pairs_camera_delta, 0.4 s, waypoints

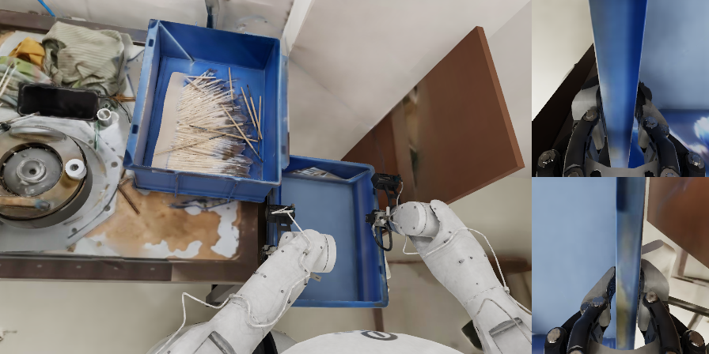R 301 122 1103, -27 8 96, 96 10 26, 14. L 21 210 989, -24 24 94, 97 10 23, 17. Camera 850, 24 -38 -89

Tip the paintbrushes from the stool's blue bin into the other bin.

R: position x=-1 y=+0 z=+4 rotation rx=+0.3 ry=-0.2 rz=-0.7 grip=-14 | L: position x=-3 y=+9 z=+6 rotation rx=-1.0 ry=-0.2 rz=+0.9 grip=-17
